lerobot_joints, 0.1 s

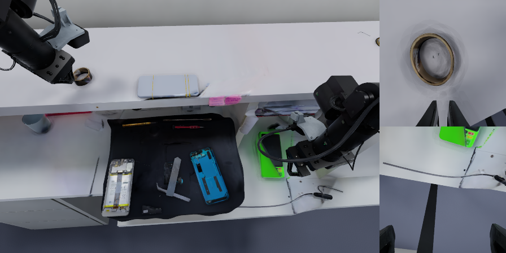R joints -1 84 58 -65 0 -13, 237 -315 102, -1 0 -100, 21 -98 0, 82. L joints -7 110 114 -72 -1 27, 436 255 231, 36 -4 -93, -53 -83 -17, 11. Camera 55 -1 570, 56 -6 -83, -6 -100 3
{"right_j1.pos": -0.9, "right_j2.pos": 84.3, "right_j3.pos": 58.4, "right_j4.pos": -64.9, "right_j5.pos": 0.1, "right_j6.pos": -12.8, "right_grip.pos": 83, "left_j1.pos": -7.4, "left_j2.pos": 110.0, "left_j3.pos": 113.8, "left_j4.pos": -72.3, "left_j5.pos": -0.5, "left_j6.pos": 26.5, "left_grip.pos": 11}

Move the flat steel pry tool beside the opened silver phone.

{"right_j1.pos": -0.9, "right_j2.pos": 84.3, "right_j3.pos": 58.4, "right_j4.pos": -64.9, "right_j5.pos": 0.1, "right_j6.pos": -12.8, "right_grip.pos": 83, "left_j1.pos": -12.5, "left_j2.pos": 96.2, "left_j3.pos": 99.2, "left_j4.pos": -75.6, "left_j5.pos": -1.7, "left_j6.pos": 16.3, "left_grip.pos": 27}
